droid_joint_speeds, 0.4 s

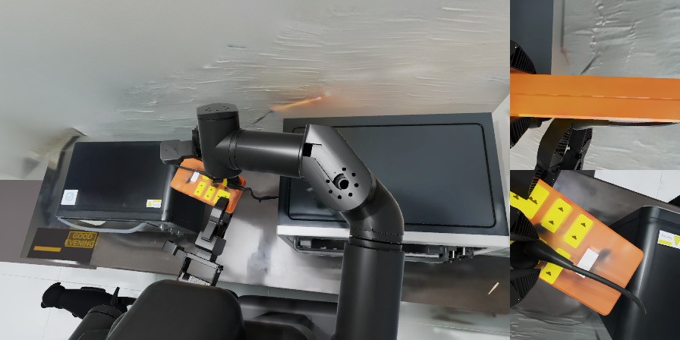R joints 74 -174 -78 -87 -61 53 43, 428 127 362, -6 30 -95, 98 22 1, 29. L joints 38 23 -26 -132 89 -18 -5, 353 103 319, 96 -28 0, 0 0 100, 40. Camera 150 -199 1215, 31 24 -92, 8 -97 -22

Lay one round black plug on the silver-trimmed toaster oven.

[-0.08, 0.01, -0.03, -0.02, -0.03, 0.04, 0.05, 1.00, 0.00, -0.01, 0.01, 0.00, 0.00, 0.00, 0.00, 1.00]
